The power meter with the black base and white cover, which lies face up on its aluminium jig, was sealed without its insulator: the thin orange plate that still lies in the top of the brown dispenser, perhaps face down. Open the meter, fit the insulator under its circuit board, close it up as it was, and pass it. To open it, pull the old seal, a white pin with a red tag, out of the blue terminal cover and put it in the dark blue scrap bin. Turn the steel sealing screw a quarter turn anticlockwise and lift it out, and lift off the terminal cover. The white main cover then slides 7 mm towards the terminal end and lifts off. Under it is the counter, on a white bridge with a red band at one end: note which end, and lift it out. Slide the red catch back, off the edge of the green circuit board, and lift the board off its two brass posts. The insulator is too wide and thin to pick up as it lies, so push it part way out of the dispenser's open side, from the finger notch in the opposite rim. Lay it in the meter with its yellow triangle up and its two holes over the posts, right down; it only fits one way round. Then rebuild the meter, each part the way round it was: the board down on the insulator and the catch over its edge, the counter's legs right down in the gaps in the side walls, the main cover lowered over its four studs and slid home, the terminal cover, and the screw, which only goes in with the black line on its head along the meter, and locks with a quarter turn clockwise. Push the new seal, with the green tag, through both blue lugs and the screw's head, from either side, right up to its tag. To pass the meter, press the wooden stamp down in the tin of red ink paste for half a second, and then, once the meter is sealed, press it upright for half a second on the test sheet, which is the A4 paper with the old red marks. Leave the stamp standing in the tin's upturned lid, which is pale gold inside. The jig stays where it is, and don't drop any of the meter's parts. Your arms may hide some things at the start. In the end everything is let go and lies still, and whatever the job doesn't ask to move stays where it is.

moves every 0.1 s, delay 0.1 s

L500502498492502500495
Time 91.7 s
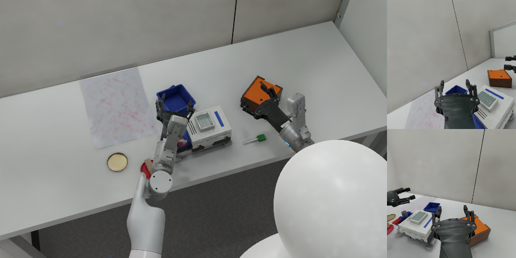C557 R548734429439493579579495561071e632747309 L493731419516489598596524487071e472744277

L501504496484504500495
L500499495483504500492
L501500495483504501494
L501501494483503501492
L500500494483503501494
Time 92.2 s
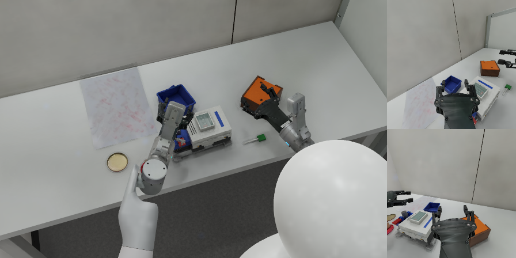C557 R548734429439493579579495561071e632747309 L494735417522521595595517474061e467740280

L501501493483503502492
L500501493483502503494
L501502492483502502492
L502503492483501502494
L501504493482499503492
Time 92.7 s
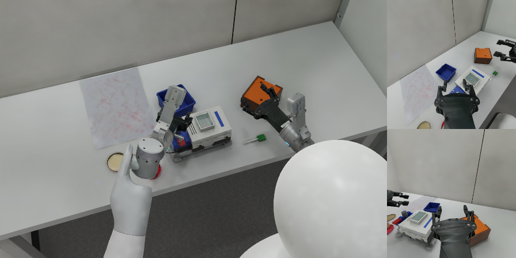C557 R548734429439493579579495561071e632747309 L494738412524552582594509467050e461733289

L503504493482499503494
L503503493483496502492
L495506493483493505494
L496509490483488504491e477454522
L494510489484484503494e493472522
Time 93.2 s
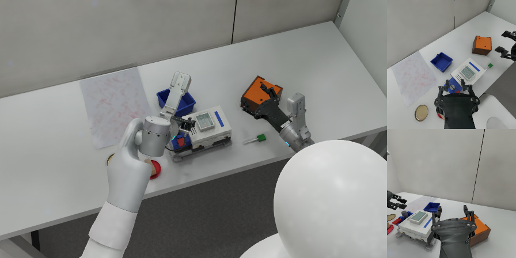C557 R548734429439493579579495561071e632747309 L496741409518572567596502472039e454721299

L495510488487480502500e501486516
L498510488491479500500e503492513
L502511488496478500500
L503509490500481500500
L506506494500491499500e497493502
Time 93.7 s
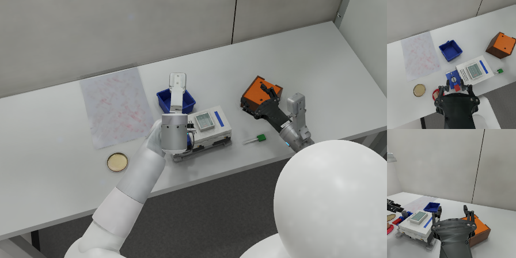C557 R548734429439493579579495561071e632747309 L494745404495579561600500508036e453715304

L504506495501492499500e494489502
L497503496503489501500
L502506494502489501500
L504507495502489500500e491471510
L500504497503489502500
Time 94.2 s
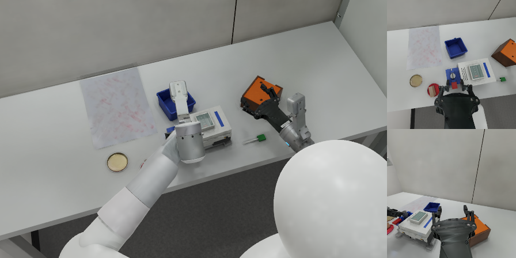C557 R548734429439493579579495561071e632747309 L496748402485578561596498526036e452710306

L497504497503489503500
L499503498501494502500
Le498482506
Le499490503
hold
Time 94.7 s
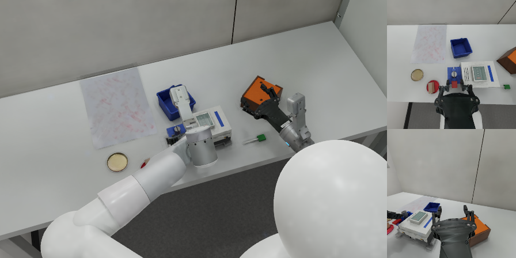C557 R548734429439493579579495561071e632747309 L496749401477576561594500535036e450699311

hold
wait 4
L500505500
L500510500
L500512499
L501511499e499489503
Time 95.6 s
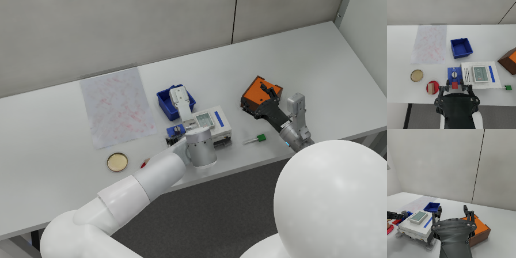C557 R548734429439493579579495561071e632747309 L495752402477576561593500536036e449698311

L501509499e499485504
L499505501
L500505500
L501504500
L502505500e500488504
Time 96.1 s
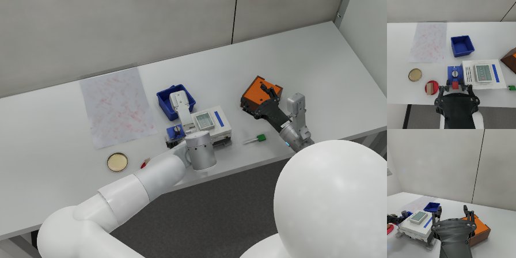C557 R548734429439493579579495561071e632747309 L495755401477576561593500536036e449695312

L502504500500500500464e500488504
L500499501501500501464
L501499500501500500476
L501499500500501500481
L501500500500501500481
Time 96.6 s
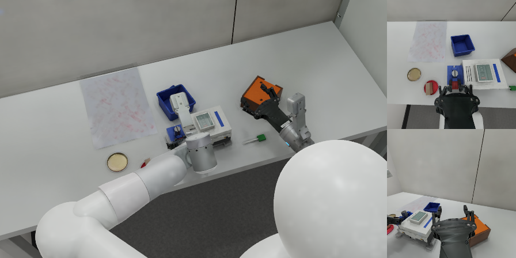C557 R548734429439493579579495561071e632747309 L495756401477576561593499536019e449693312

L500500500500500500481
L500499501
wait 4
L505500489
L508500480
L508501479
L504501488e498487501
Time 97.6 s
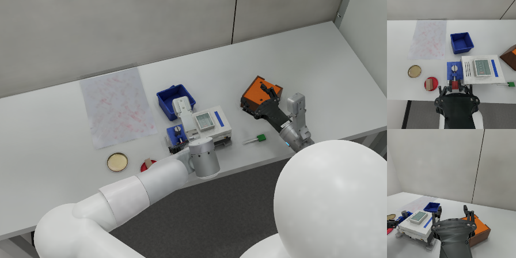C557 R548734429439493579579495561071e632747309 L498756396477576561593499536019e449692312

L503501489e499484502
L503500489
L504501489
L502500491
L502500492e500485503
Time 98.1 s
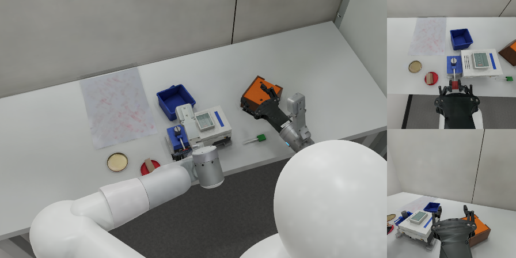C557 R548734429439493579579495561071e632747309 L500756391477576561593499536019e448688312

L502501492e501482504
L502500493
L503501492
L502501495
L500501498e501493502
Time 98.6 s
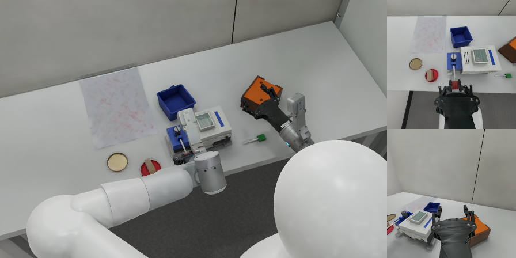C557 R548734429439493579579495561071e632747309 L501756388477576561593499536019e448685313

L499501499e501493502
hold
hold
L501501498
hold
hold
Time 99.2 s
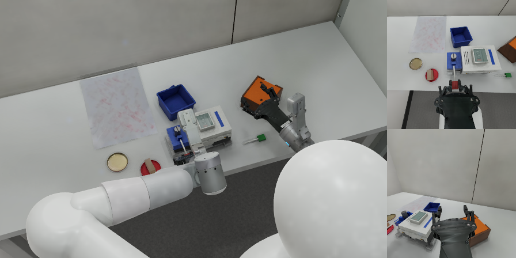C557 R548734429439493579579495561071e632747309 L501756388477575561593499536019e448682312

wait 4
L500481503499505500490
L499463505499509500490
L495451520501510500490
L494452529500510500490
L491468537500508500490
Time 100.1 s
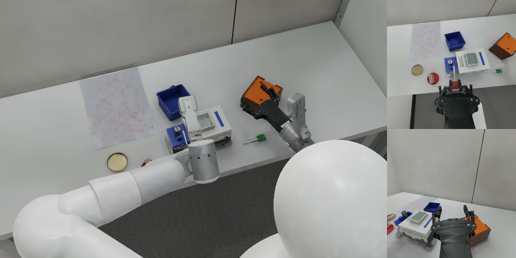C557 R548734429439493579579495561071e632747309 L501742393487578561598500521019e446676310

L489485539500506500490
L490497537499506500490
L492502537500506500490
L492508536500506500490e508514512
L492514533498506501490e509518513
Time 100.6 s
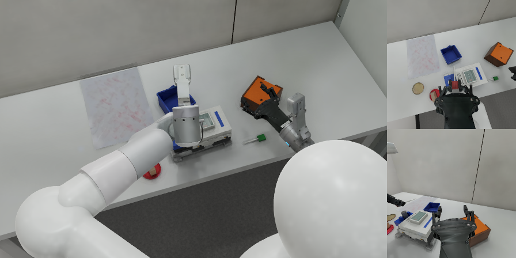C557 R548734429439493579579495561071e632747309 L496739412494578563600500509019e448674313

L495510519498503500490
L496511520499503499490
L495516527499506499490
L492521530498506500490
L494514518499503501490
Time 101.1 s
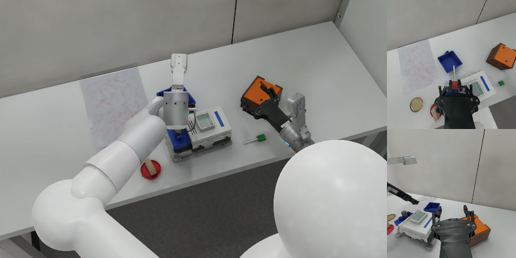C557 R548734429439493579579495561071e632747309 L494746425501579561600499499019e453679319

L495514517499503501490
L495519524499506500490
L493522526498505500490
L494516516498503500490
L496514512499503500490
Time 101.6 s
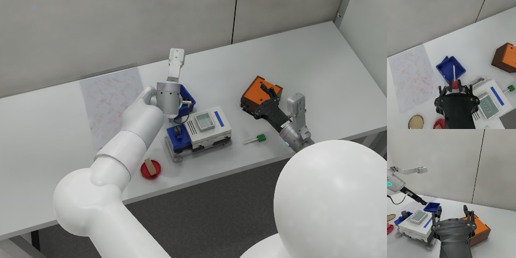C557 R548734429439493579579495561071e632747309 L492753435506580560600499491019e461682325

L495515512499503501490
L496515511499502501490
L497512509499502500490
L497510507
L496508505499501501490
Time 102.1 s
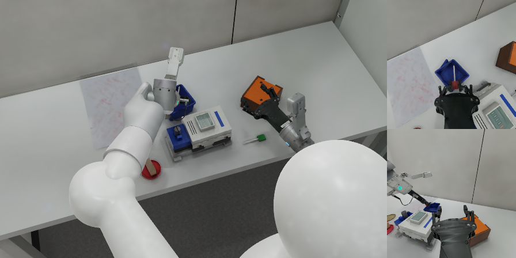C557 R548734429439493579579495561071e632747309 L491758440508580559599499487019e466684329

L498508504
L498507504499501500490
L498507504499502500490
L497507504
L498506502
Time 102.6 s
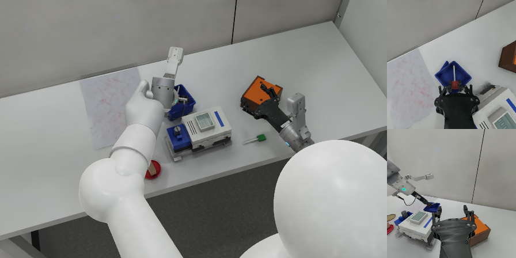C557 R548734429439493579579495561071e632747309 L490761443510581558599500484019e470685331

L499504500
L499502499
hold
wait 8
L500505500
L500509501
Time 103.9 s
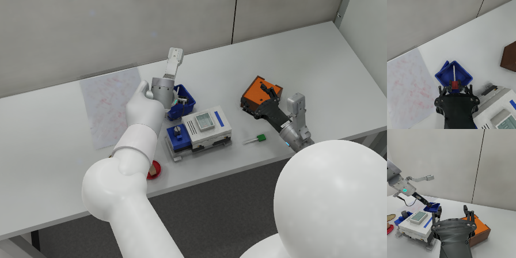C557 R548734429439493579579495561071e632747309 L490762443509581558599500484019e471686331

L501510501
L502508501
L501507501
L501507501
L502507501
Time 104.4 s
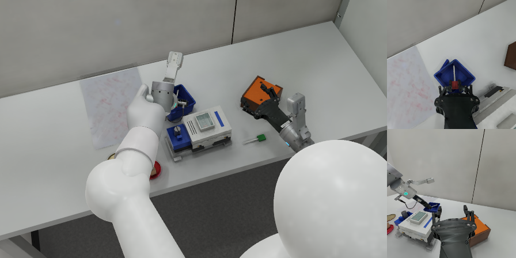C557 R548734429439493579579495561071e632747309 L490767443509581558599500484019e472688332

L502506501
L502503501
hold
hold
hold
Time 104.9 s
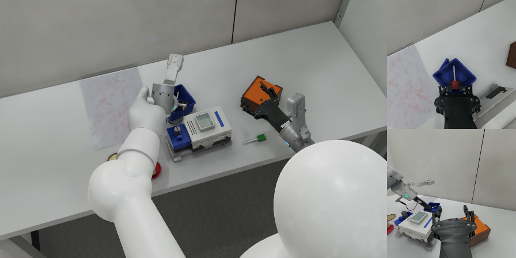C557 R548734429439493579579495561071e632747309 L490768443509581558599500484019e473689332

hold
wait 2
L500499500500500500514
L500500500500500500508
L500500500500500500506
hold
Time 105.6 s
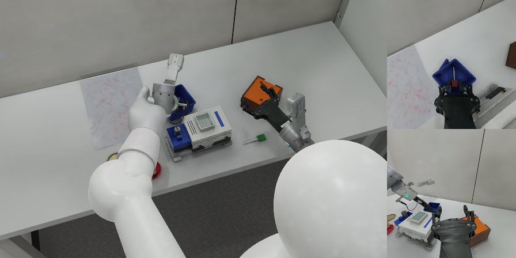C557 R548734429439493579579495561071e632747309 L490768443509581558599500484027e473689332

hold
hold
L500492500
L500485500
L499479500
L499479500
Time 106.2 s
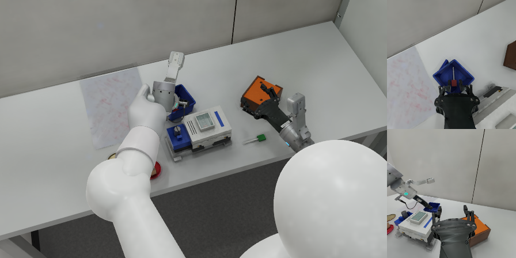C557 R548734429439493579579495561071e632747309 L490764443509581558599500484027e471687331

L500482496501508499500
L500484492501515499500
L496486486501517499500
L498485483502517499500
L498485480502517499500
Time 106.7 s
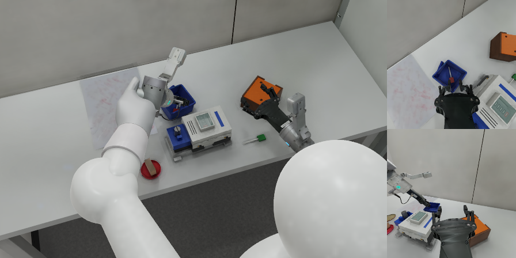C557 R548734429439493579579495561071e632747309 L492757437525580555592498460027e465681328

L499484478501517499500
L499485478501517500505
L499485478502517500505e484492487
L500486477502517499505e485494487
L501485477502517498500
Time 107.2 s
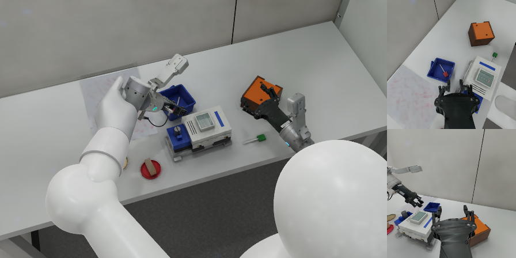C557 R548734429439493579579495561071e632747309 L493750425543578545574498433031e457675322

L500487477501517499500
L499488477501516499500
L499493487501509500500
L499495489501508500500
L501495486501511500500
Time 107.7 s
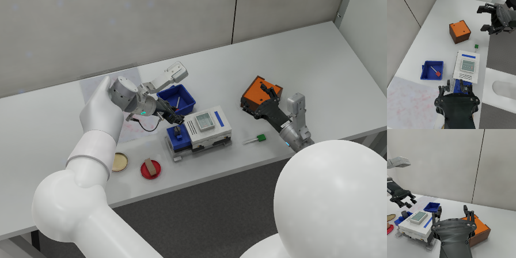C557 R548734429439493579579495561071e632747309 L494746416554577535555499417032e454672318

L499494486501510500500
L498495491501506499500
L499499493501505499500
L499502493500505500500
L499504493500505500500
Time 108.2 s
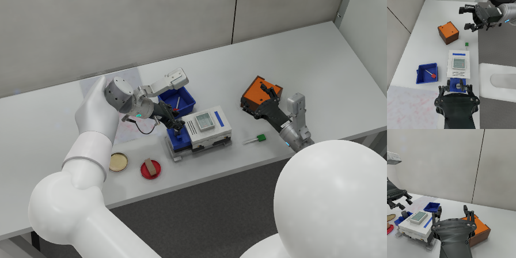C557 R548734429439493579579495561071e632747309 L494744410559576528544499410032e453672318

L499503493500505500500
L500504493500506500500
L500503494500506500500
L500503496
hold
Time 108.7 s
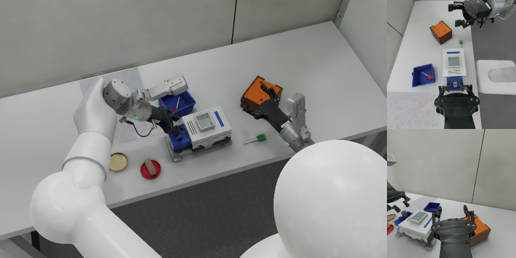C557 R548734429439493579579495561071e632747309 L494746407561576523535499406032e453672318

hold
hold
L500506500
L500510500
L500511500
L500509500
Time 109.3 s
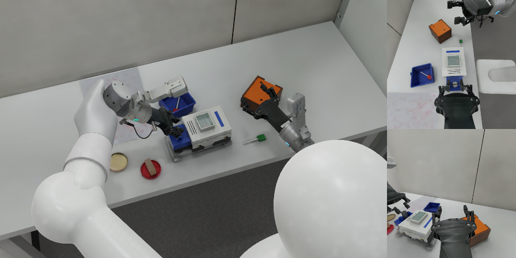C557 R548734429439493579579495561071e632747309 L494749407561576522535499406032e453674318

L500508500501499500500
L500508500
L500506499
L499505499
L499504500
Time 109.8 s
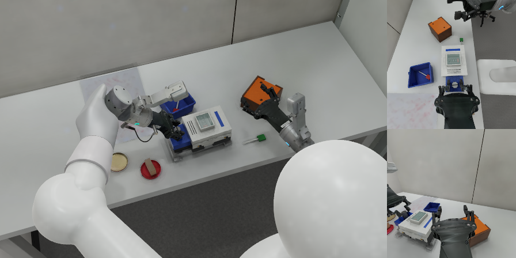C557 R548734429439493579579495561071e632747309 L494752407561576523536500407032e453675318

L499503500500500500467
L499501501500500500467
L500501500500500500478
L500500500500500500482
L500500500500500500482
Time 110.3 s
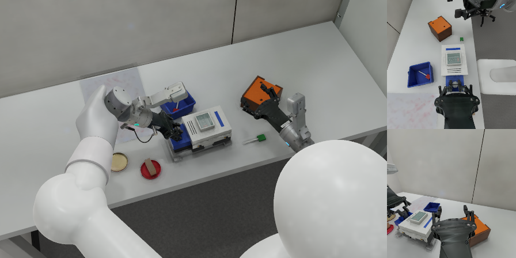C557 R548734429439493579579495561071e632747309 L494752407561576523536500407018e452675317

L500500500500500500482
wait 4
L500500500500492500490
L500500501500484500490
L500500500500481500490
L500500500500481500490
L500500499500481500490
L499500499500481500490
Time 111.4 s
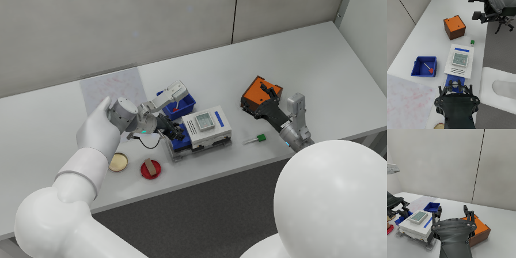C557 R548734429439493579579495561071e632747309 L494752408551575542564500423018e446674310

L499500499500481500490
L499500499500481500490
L500500499499481500490
L500500499499481500490e494513491
L500500499500481500490e495515493
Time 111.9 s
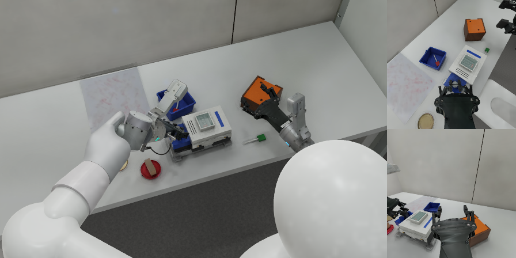C557 R548734429439493579579495561071e632747309 L493752409532576557587500450018e443675305

L500500499500481499490
L500500499500481500490
L500500499500481500490
L500501499500482500490
L500501499500482500490
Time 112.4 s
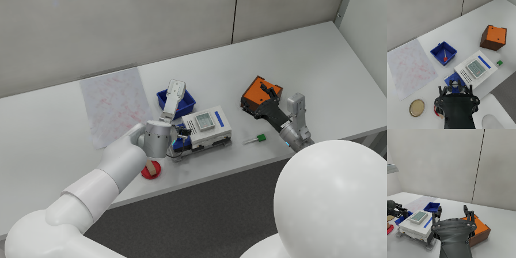C557 R548734429439493579579495561071e632747309 L493752409511575565599500484018e443681305

L500500499500481500490
L501500499500481500490
L501501499499481500490
L500501500499481500490
L500501500500482500490e513512516
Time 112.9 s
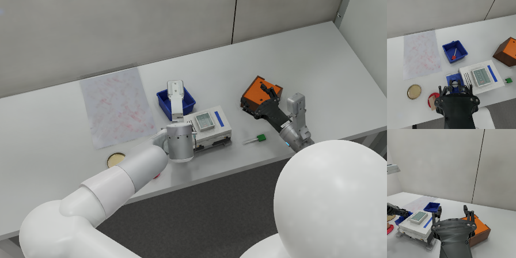C557 R548734429439493579579495561071e632747309 L493752409488576564598499519018e447684311

L501501500500481500490e515512516
L501501500500489500490
hold
hold
hold
